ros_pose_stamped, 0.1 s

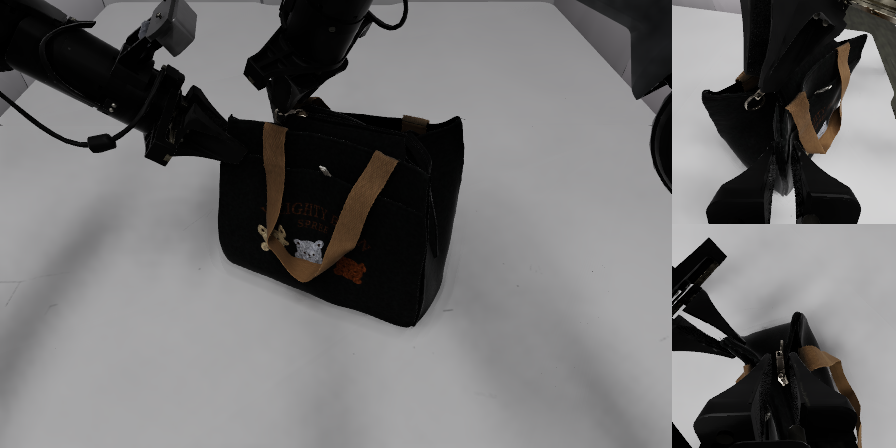R 450 37 208, 32 37 -87, 75 -66 0, 18. L 417 98 165, 12 -75 -65, -98 -18 2, 13. Camera 24 -12 443, 71 0 -71, 0 -100 0
right_pose: {position: {x: 0.4500, y: 0.0367, z: 0.2080}, orientation: {x: -0.881, y: -0.400, z: -0.229, w: 0.106}}
right_gripper: {position: 0.0180}
left_pose: {position: {x: 0.4174, y: 0.0977, z: 0.1653}, orientation: {x: 0.700, y: -0.579, z: 0.313, w: 0.276}}
left_gripper: {position: 0.0133}

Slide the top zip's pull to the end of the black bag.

right_pose: {position: {x: 0.4495, y: 0.0364, z: 0.2070}, orientation: {x: -0.881, y: -0.400, z: -0.230, w: 0.106}}
right_gripper: {position: 0.0188}
left_pose: {position: {x: 0.4173, y: 0.0976, z: 0.1653}, orientation: {x: 0.700, y: -0.579, z: 0.313, w: 0.276}}
left_gripper: {position: 0.0000}
